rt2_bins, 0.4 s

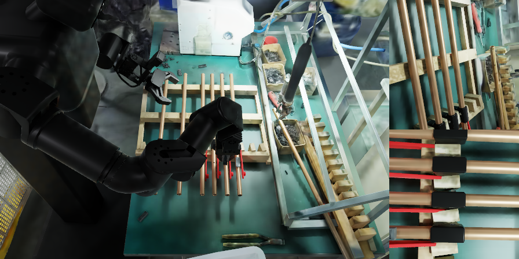R 454 -26 104, 0 14 -99, 100 5 0, 13. L 262 222 146, 82 -12 -56, -16 -99 -1, 107. Camera 384 -610 1039, -4 60 -80, 100 6 0

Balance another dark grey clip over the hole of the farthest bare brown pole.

0 131 132 123 128 128 128 237 128 128 128 128 128 128 0
